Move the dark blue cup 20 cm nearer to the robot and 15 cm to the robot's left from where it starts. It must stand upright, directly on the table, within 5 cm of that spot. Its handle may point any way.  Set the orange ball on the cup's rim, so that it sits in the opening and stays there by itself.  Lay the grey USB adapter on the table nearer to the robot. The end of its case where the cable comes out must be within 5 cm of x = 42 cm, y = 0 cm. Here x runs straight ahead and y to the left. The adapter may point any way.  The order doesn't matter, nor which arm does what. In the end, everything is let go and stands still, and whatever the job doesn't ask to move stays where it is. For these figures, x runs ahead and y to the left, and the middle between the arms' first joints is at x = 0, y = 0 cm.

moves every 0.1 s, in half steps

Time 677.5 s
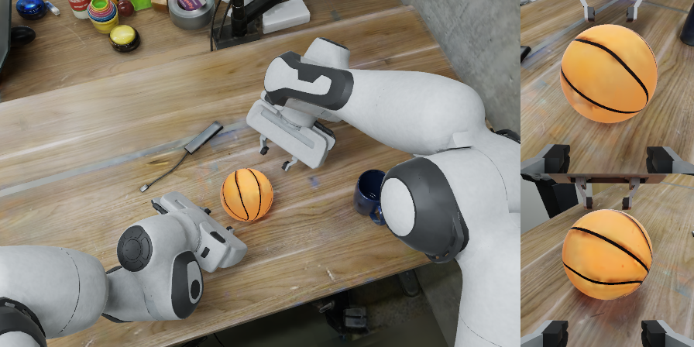C564 R507733373460576449422500562053e563625307 L478733337537581546578500437054e426615254

R499504502
hold
hold
hold
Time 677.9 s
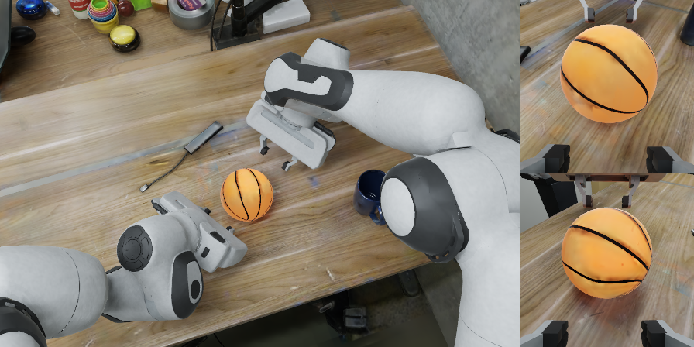C564 R507733373460577450422500562053e563625307 L478733337537581546578500437054e426615255

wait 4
L499502496
R496516494 L506518502
R489532488 L510534508
R484554478 L518554515
R477570473 L525570525
R473568468 L533570541
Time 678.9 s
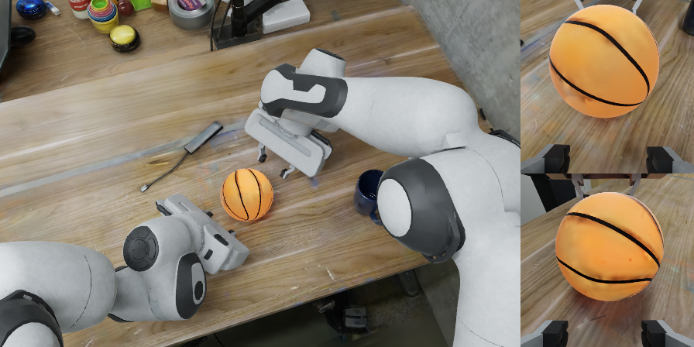C564 R506739370461577450422501563053e562626307 L479738337536583544577501436054e429617257

R467560466 L536566550504496495500
R468540470 L533550551504496495500
R470522475 L529536550504494495500
R474510478 L524526546504494495500
